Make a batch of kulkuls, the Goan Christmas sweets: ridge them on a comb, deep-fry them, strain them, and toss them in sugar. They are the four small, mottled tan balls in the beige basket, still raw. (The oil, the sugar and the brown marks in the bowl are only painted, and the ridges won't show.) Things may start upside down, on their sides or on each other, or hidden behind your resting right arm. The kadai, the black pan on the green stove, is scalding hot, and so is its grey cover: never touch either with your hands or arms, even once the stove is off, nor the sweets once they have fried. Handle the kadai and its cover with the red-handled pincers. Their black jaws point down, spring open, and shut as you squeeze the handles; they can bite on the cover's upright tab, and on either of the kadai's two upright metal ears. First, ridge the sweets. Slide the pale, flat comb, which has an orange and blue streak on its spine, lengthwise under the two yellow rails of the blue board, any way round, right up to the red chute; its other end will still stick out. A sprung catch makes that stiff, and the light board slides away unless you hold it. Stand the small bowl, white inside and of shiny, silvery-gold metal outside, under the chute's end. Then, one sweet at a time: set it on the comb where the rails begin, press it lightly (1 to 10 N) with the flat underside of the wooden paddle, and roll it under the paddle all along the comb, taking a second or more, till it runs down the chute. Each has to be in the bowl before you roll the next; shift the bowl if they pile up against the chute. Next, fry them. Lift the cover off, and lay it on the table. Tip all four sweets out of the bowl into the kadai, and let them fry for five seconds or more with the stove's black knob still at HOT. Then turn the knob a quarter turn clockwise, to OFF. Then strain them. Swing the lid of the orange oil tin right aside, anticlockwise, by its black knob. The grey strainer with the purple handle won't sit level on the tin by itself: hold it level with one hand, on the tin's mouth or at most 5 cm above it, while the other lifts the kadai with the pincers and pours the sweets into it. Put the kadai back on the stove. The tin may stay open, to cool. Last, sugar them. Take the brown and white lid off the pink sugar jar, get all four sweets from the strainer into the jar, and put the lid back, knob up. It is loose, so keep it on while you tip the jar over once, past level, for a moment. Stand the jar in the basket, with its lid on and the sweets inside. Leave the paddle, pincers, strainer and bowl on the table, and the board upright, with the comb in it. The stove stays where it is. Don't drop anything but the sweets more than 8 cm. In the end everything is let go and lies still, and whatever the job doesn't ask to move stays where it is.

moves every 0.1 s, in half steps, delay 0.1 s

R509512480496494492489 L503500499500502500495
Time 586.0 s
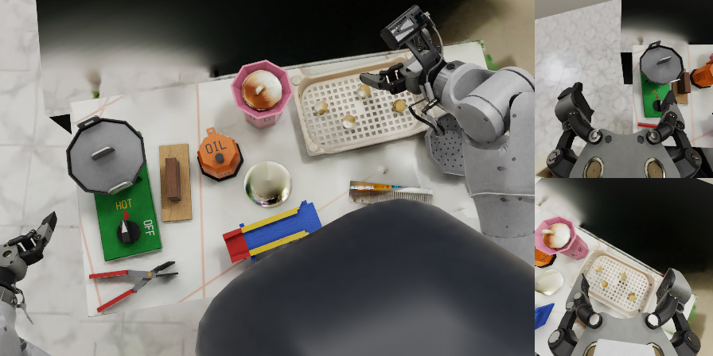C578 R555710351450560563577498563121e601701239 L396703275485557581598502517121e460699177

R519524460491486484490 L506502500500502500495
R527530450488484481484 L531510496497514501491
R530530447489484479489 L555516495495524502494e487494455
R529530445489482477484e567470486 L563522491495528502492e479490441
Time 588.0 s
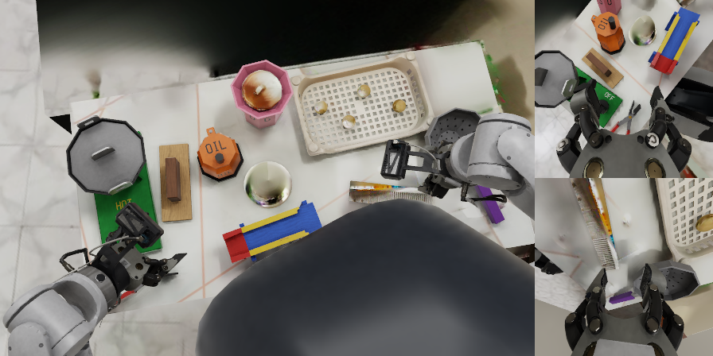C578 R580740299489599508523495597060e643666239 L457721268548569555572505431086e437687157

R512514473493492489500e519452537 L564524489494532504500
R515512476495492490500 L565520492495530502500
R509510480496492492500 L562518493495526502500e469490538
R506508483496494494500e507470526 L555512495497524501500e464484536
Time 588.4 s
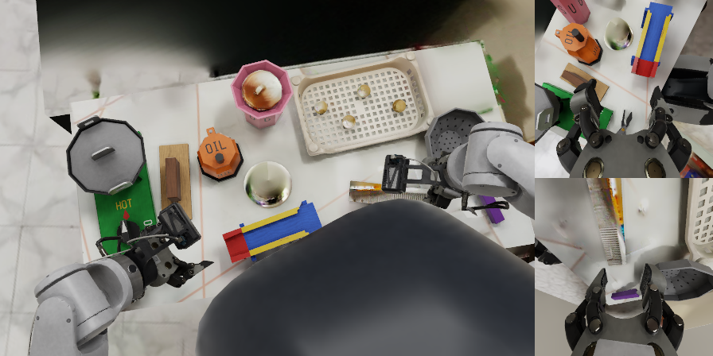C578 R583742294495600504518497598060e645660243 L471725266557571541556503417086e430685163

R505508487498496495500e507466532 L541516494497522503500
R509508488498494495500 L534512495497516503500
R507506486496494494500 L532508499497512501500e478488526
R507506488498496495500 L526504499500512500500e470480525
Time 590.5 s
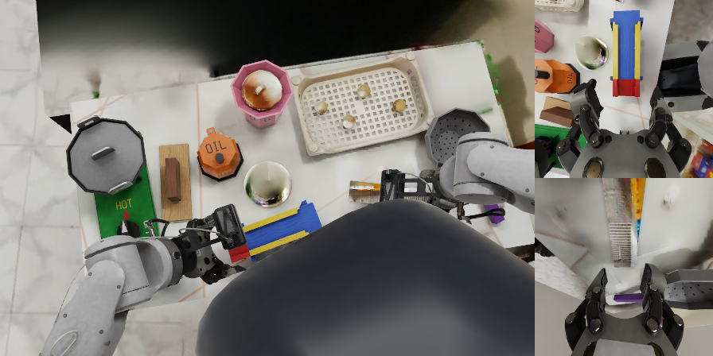C578 R584749290500600500513500599060e646650256 L486731265563574524534502406086e417677178

R501526504 L510526497e491490514
R497522503 L503524499
R497512501499500502460 L504516501
R498504499499500502460 L506512502
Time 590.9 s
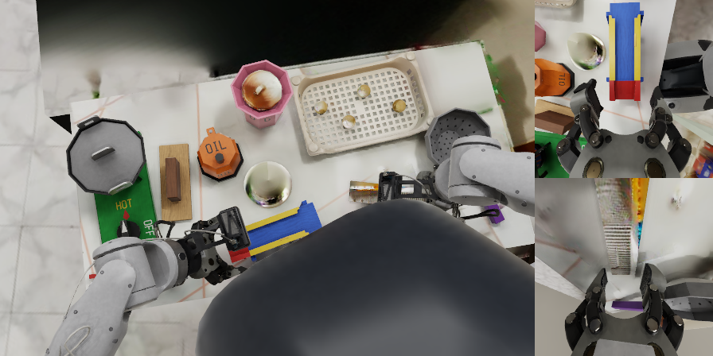C578 R585754290501600500512500599054e645652257 L487736265563574523534501406086e416676179

R500500500500500500460 L508512501e493492514
R501502498500500500462 L509514499e490490516
R501502498500500500462 L502514501
R501502498500500500462 L502514501
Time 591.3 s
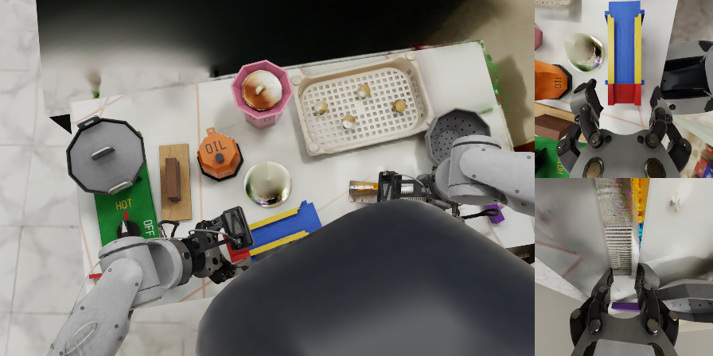C578 R584754291500600500512500599039e645652257 L488739265563574523534501406086e415675181

R501490498 L504506501500502500460
R501480498 L504502499498502499460e491490512
R496460499499496497490 L504500499500500500460e490486511
R492446499497494497490 L500500500500500500460
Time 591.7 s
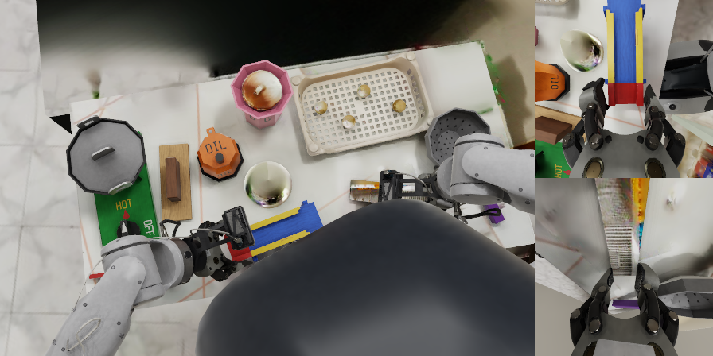C578 R584751290500600500513500599039e645649259 L489740265563574523533500406063e415675182

R480442501494488498490 L500500500500502500460
R471444498491484497490 L500500500500502500460
R458452504491478495490
R457460512494472493490
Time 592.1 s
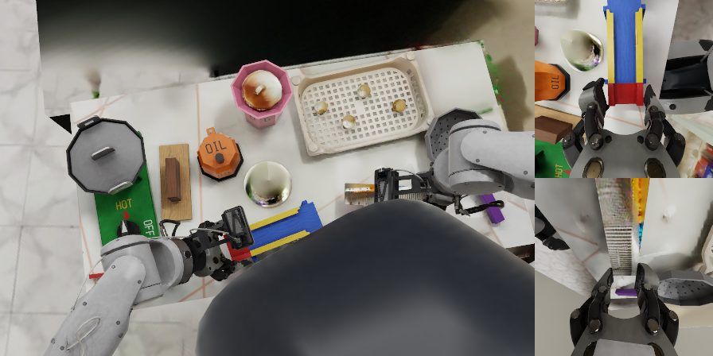C578 R579740289501600493507507600039e642639267 L489740265563574523533500406063e414674183

R464476506496466492490 Le491486507
R463490501497472497490 Le488484509
R467496503501476498490
R473500505503478499490
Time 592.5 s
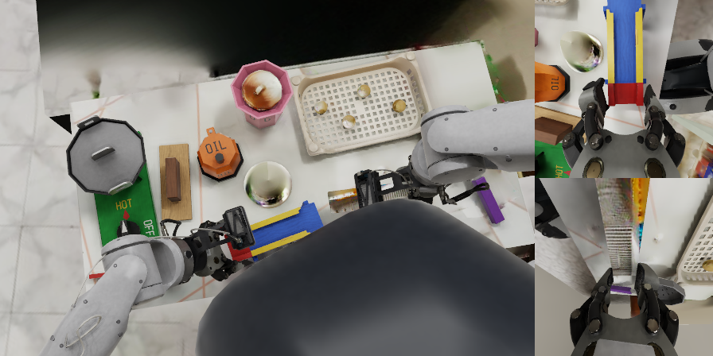C578 R570736291505600491488509599039e628623286 L489740265563574522532501405063e413672184

R478500503502482501490
R480500501502486501490
R484500503504488501490
R486500503505490504490
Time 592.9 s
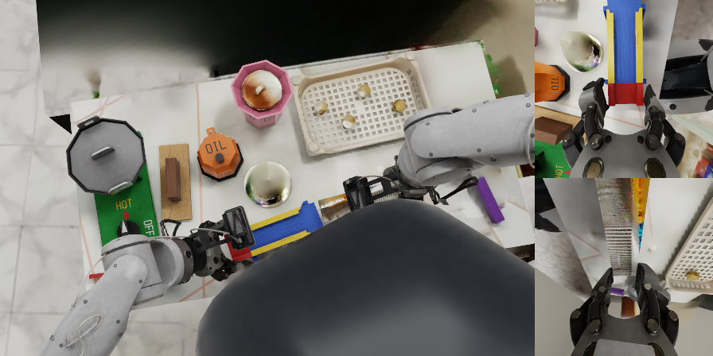C578 R565736291505600494477507597039e622621291 L489740265563574522533501405063e413672185

R487500502505490504490 Le492488505
R487500502508490503490 Le491486507
R491500501506494502490
R492500499503494503490
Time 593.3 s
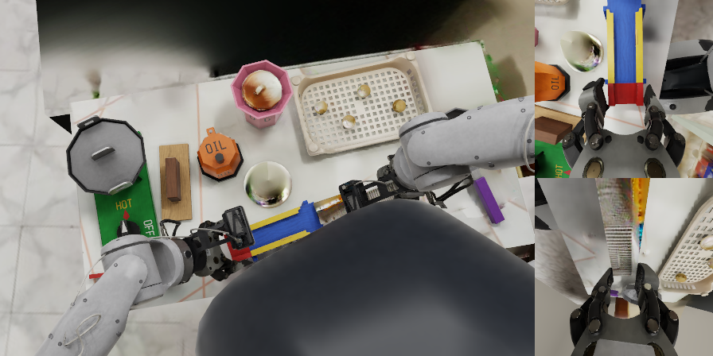C578 R563736292503600498471503596039e621621292 L489740265563574522533501406063e412670185

R490500503505490504490
R494500500504494501490
hold
hold
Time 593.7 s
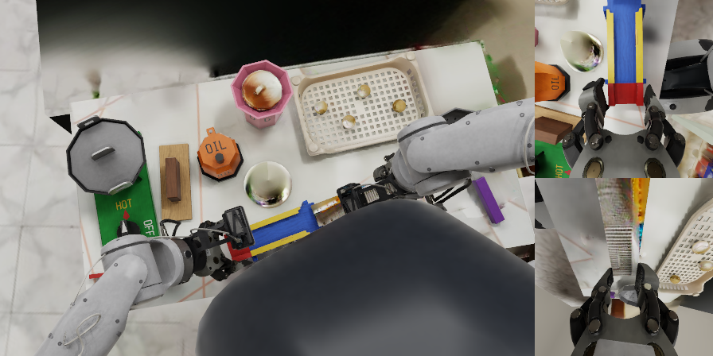C578 R561736293501600501467499594039e620621292 L489740265563574522533501406063e412670186

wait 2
R495506496
R488514493
R483512494
R481508493
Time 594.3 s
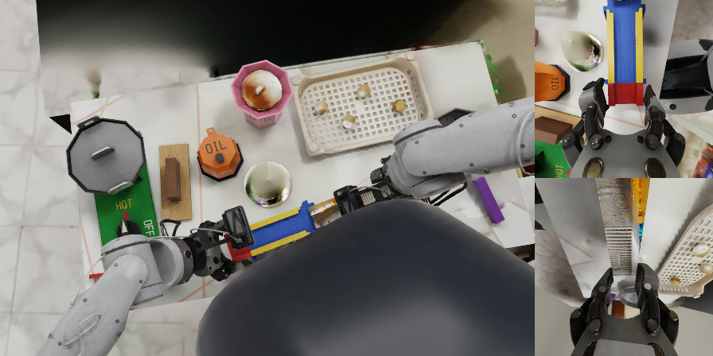C578 R560737292501600501467499594039e618621294 L489740265563574522533501406063e412670186

R476504491
R474502490
R474500490
R474502490
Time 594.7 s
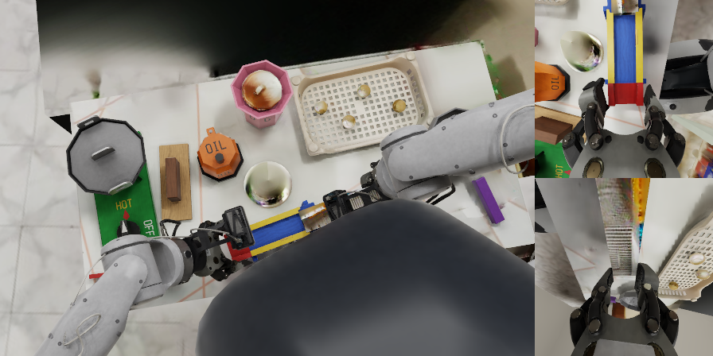C578 R555738290501600501467500594039e612622297 L489740265563574522533501406063e412670186

R474502490
R473502492
R484500496499500502516
R494500498499500502516
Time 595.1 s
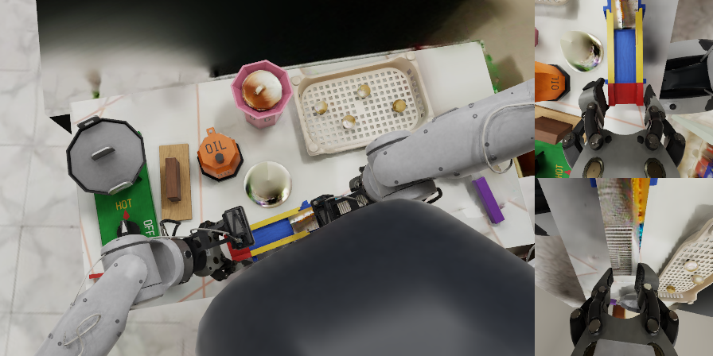C578 R550738288501600501467500594039e607623300 L489740265563574522533501406063e412670186

R500500500500500500513
hold
hold
hold
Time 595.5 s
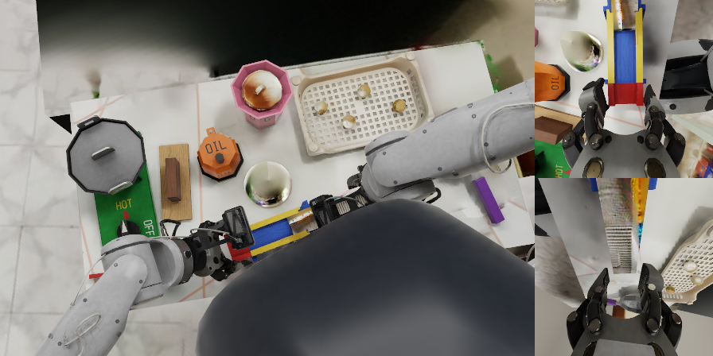C578 R549738288501600501467500594053e609623299 L489740265563574522533501406063e412670186

hold
R504502501495500515500
R507506505490498528500
R514506507488502532500
R514506509488504534500
R516506510488506534500
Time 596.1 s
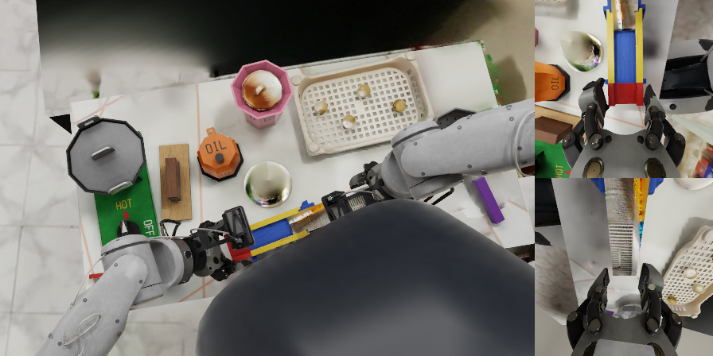C578 R550739288481598493464500593053e621625292 L489740265563574522533501406063e412670186

R516506510488506532500
R510504508494504517460
R506504507499504504460
R502500501500500500460
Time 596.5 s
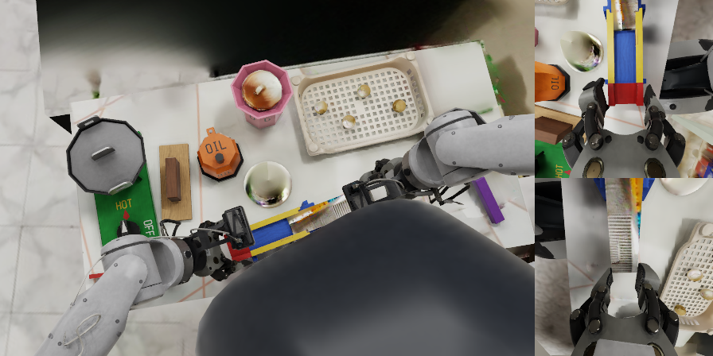C578 R552740289465593488466500594040e633630282 L489740265563574522533501406063e412670186

R500500500500500500461
R500500500500500500461
R500500500500500500461
R485498495
R470496489
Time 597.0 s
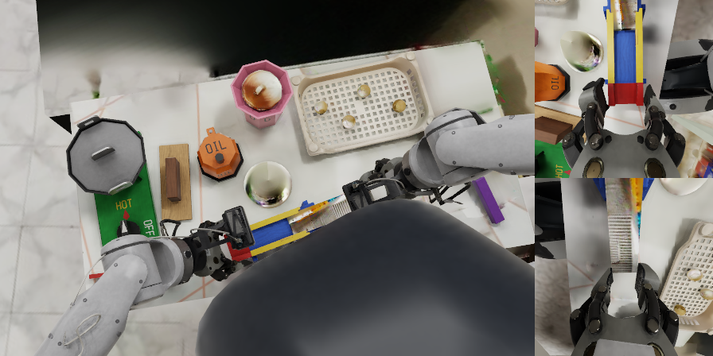C578 R551740289465593488466500594040e632630283 L489740265563574522533501406063e412670186

R459496485
R453498483
R450500480
R451500478
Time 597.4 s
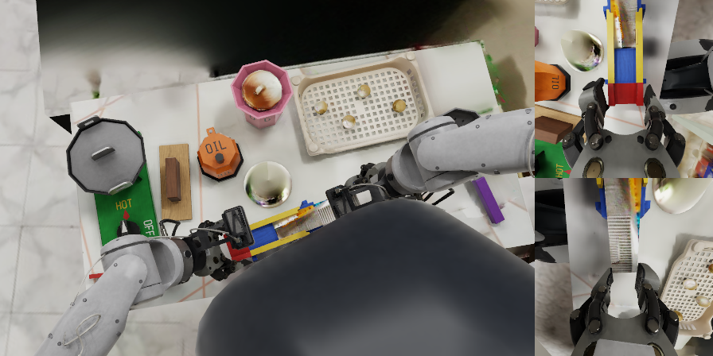C578 R543739287465593488467500594040e625628289 L489740265563574523533501406063e412670186

R469498485
R473500486
R469500486
R469500486
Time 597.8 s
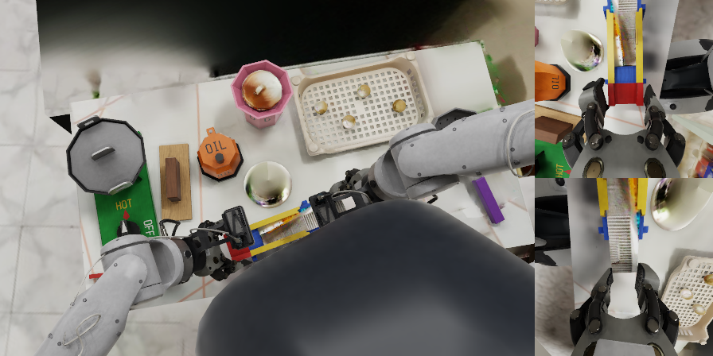C578 R536739284465593488467500594040e618628295 L489740265563574523533501406063e412670186

R480500491
R484500492
R484500492
R484500492e474490514
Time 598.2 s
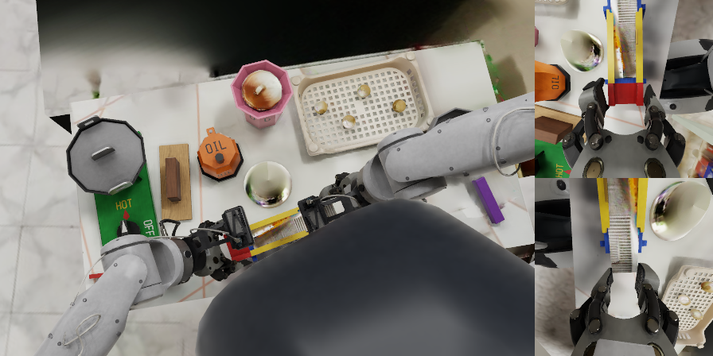C578 R532739283465593488466499594040e613628297 L489740265563574522533501406063e412670186

R486500493e474488512
R489500494
R488500493
R484498492
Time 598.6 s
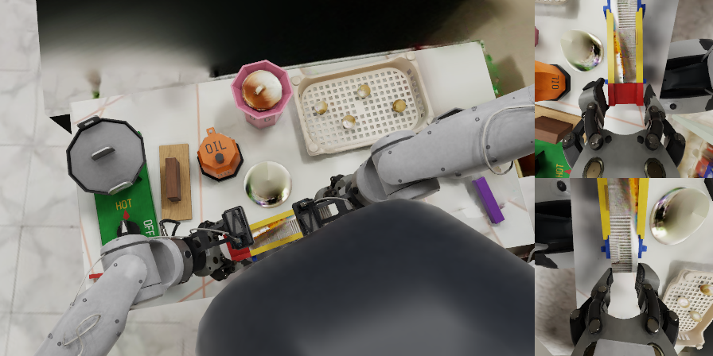C578 R530739282466593488466500594040e610627299 L489740265563574522533501405063e412670186

R486498493
R488498493e485494505
R488498493e488494504 L504500499
R488498493 L504500499
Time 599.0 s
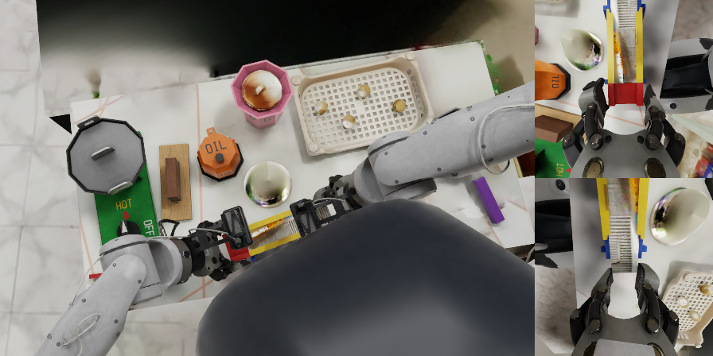C578 R530739282467594489466500594040e608626300 L488740265563574522533501406063e412670185

R489498494 L504500499
R489498494 L504500499
R489498494 L504500499
R489498494 L504500499
R489498494 L504500499
R489498494 L504500499
R489498494 L504500499
R489498494 L504500499
R489498494 L504500499
R489498494499500504519 L504500499
R489498494499500504519 L504500499
R489498494499498504515 L504500499
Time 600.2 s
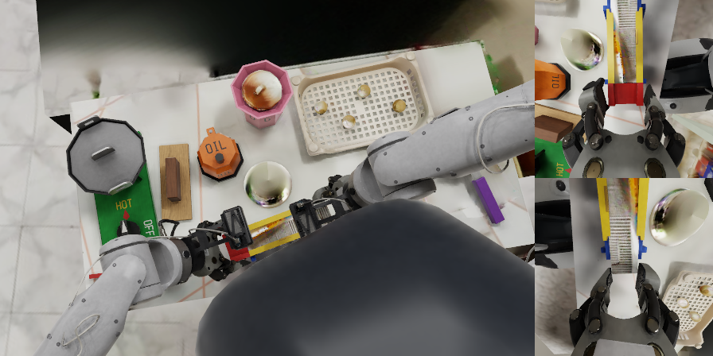C578 R529739281466593488466500594048e607626300 L488740265563574522533501406063e412670185

hold
hold
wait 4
R509478503
R519454507500502500500
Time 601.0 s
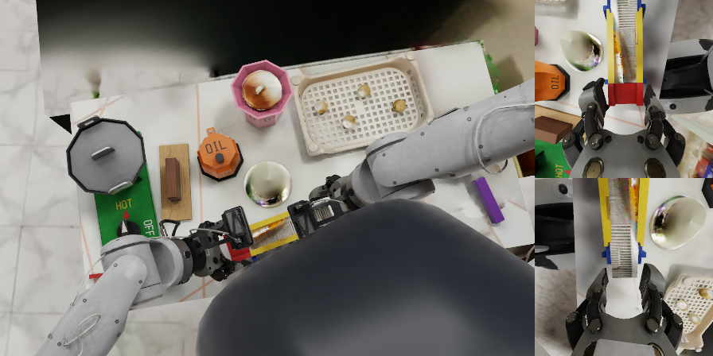C578 R528738281465593487465500594057e607626300 L489740265563574522533501406063e412670185

R501444520496514499509
R482444525491524495509
R467444531490528492515
R460448532492528493510
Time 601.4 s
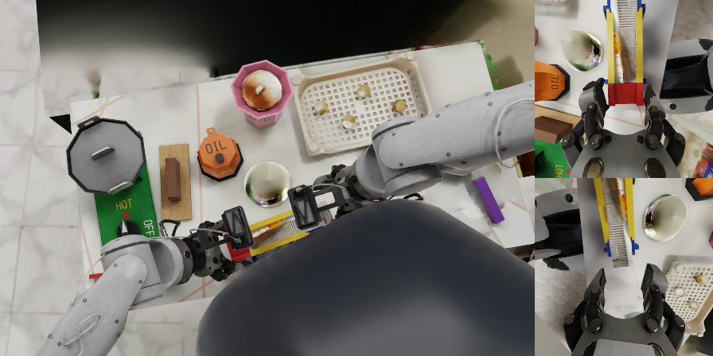C578 R528728284467593486477507597067e611621298 L489740265563574522533501406063e412670185

R455452535495526490515
R453458534495524485510
R449462535497520484515
R447468534500520483510
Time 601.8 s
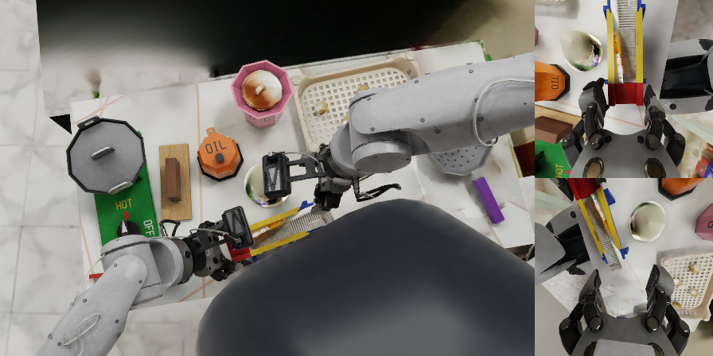C578 R520719290474595486498514599085e603617300 L489740265563574522533501406063e412670185

R444482531503518480516
R442494530504514478511
R452522521505506481507
R462546516507502486500
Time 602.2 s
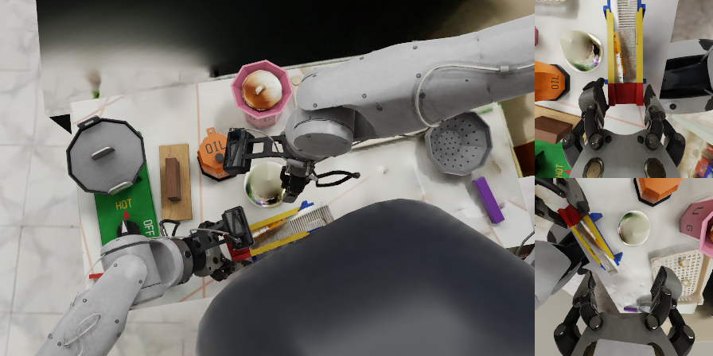C578 R510717296486599491512511599102e586614303 L489740265563574522533501406063e412670185

R479562505507498488500
R487566502506496489500
R494542498505498493500
R496536499504498495500
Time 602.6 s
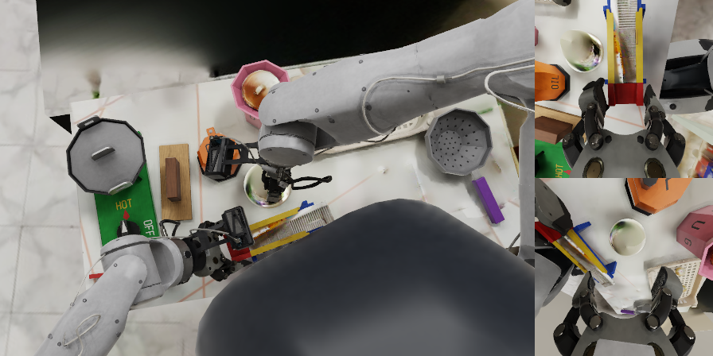C578 R505727298494600495511506599103e573619305 L489740265563574522533501406063e412670185

R495538502504498495500
R497540501505498493500
R497528501
R497522501503498497500e472498494
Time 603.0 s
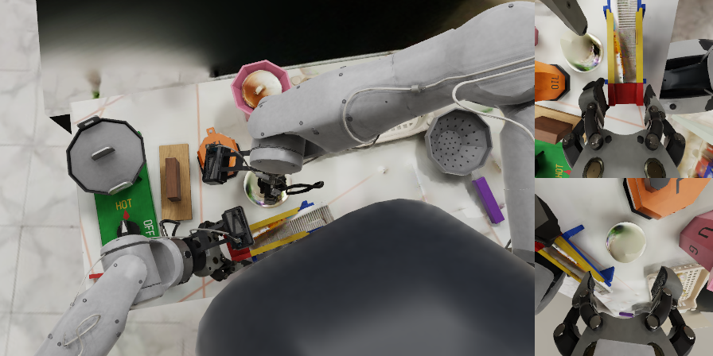C578 R503734298497600498510502599103e567622304 L489740265563574522533501406063e412670185

R497520501e470494493
R499516502
R501514503501498496500
R501514503
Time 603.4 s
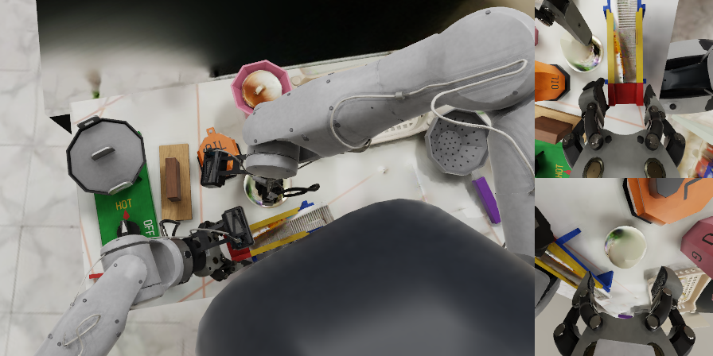C578 R503738299498600500509501600103e563622304 L489740265563574522533501406063e412670185

R500514500503500497500
R500514500e475494493
R500512500e476490491
R502504505
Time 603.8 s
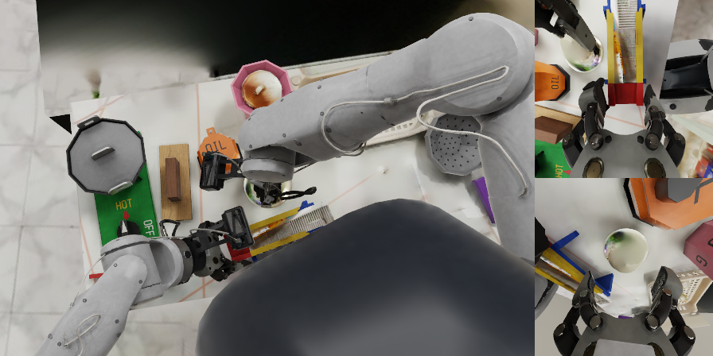C578 R502740298499600500509500600103e560623303 L489740265563574522533501406063e412670185

R503500503
hold
hold
R502522501 L500500500500500500522
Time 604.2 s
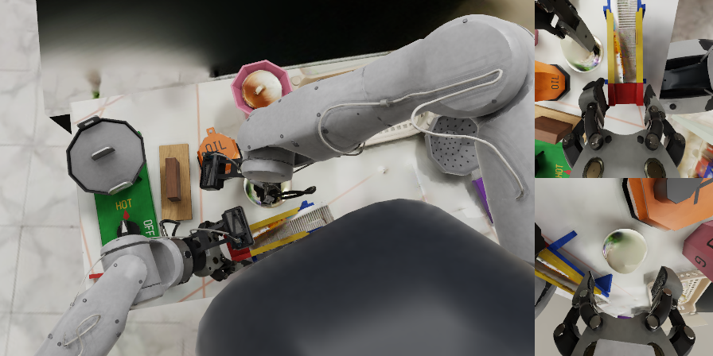C578 R502741299499600501509499600103e558623302 L489740265563574522533501406063e412670185

R504544501 L500500500500500500522
R504554499 L500498500500500500519
R504552499e473526492
R503532499499498497460e477512494
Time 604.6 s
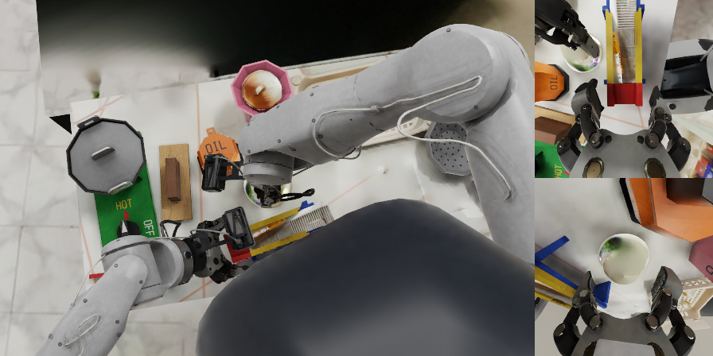C578 R502748299499600501509499600103e556627302 L489740265563574522533500405084e412670185

R504512499501498498460
R502502501500500500460
R504500501500500500460
R502500501501500498460
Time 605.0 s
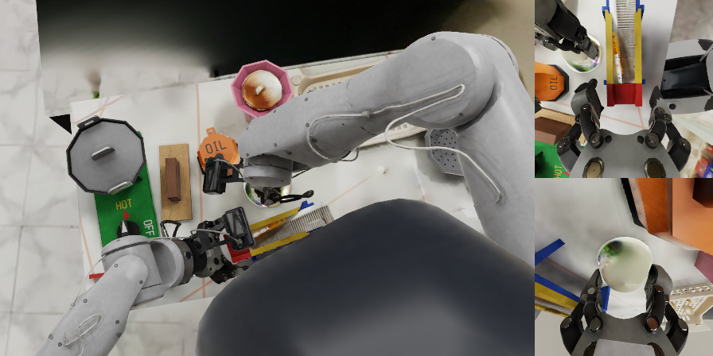C578 R502751299499600501508499600078e554628302 L489740265563574522533500405084e412670185

R502500501501500498460
hold
hold
L492478499
L484454496
